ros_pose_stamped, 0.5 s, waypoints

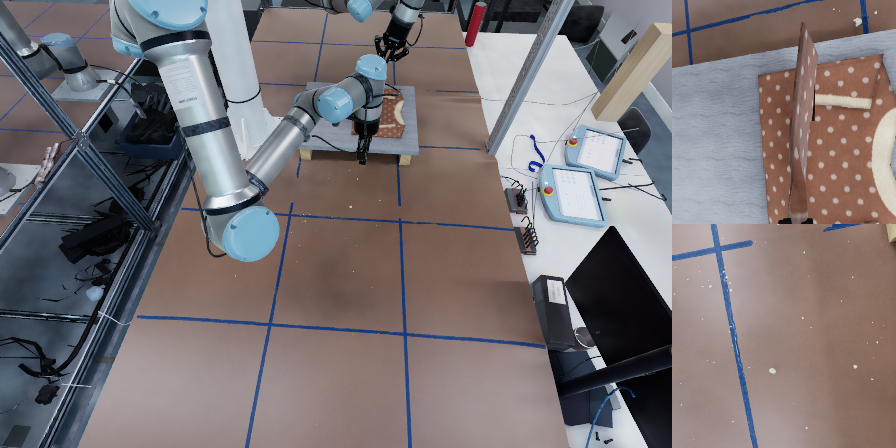R 450 -325 230, 0 1 -100, 19 98 0, 37. L 510 81 304, -28 2 -96, 95 -9 -28, 12. Camera 418 -1121 1002, -4 57 -82, 100 7 0
right_pose: {position: {x: 0.4505, y: -0.3252, z: 0.2303}, orientation: {x: -0.095, y: -0.995, z: -0.003, w: 0.001}}
right_gripper: {position: 0.0366}
left_pose: {position: {x: 0.5105, y: 0.0808, z: 0.3041}, orientation: {x: -0.733, y: -0.665, z: 0.100, w: 0.103}}
left_gripper: {position: 0.0115}

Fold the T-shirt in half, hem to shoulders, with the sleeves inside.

left_pose: {position: {x: 0.5447, y: 0.0785, z: 0.2872}, orientation: {x: -0.731, y: -0.664, z: 0.110, w: 0.114}}
left_gripper: {position: 0.0000}
